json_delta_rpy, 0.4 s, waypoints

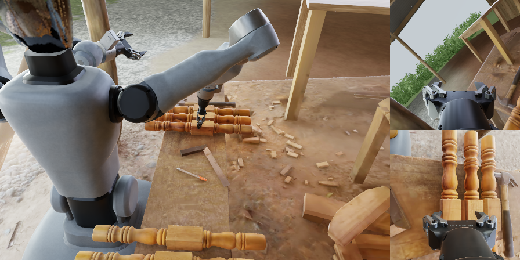R 439 -344 57, 31 14 -94, 95 -2 31, 90. L 516 -81 393, 91 -38 -16, -38 -63 -67, 90. Camera -623 -392 781, 80 5 -59, 6 -100 0

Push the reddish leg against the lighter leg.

{"right": {"position": {"x": 26.2, "y": -1.5, "z": -2.8}, "rotation": {"roll": -0.2, "pitch": 0.4, "yaw": 0.0}, "grip": 0.89}, "left": {"position": {"x": 0.6, "y": 4.5, "z": -15.1}, "rotation": {"roll": 1.0, "pitch": 2.0, "yaw": 0.4}, "grip": 0.89}}
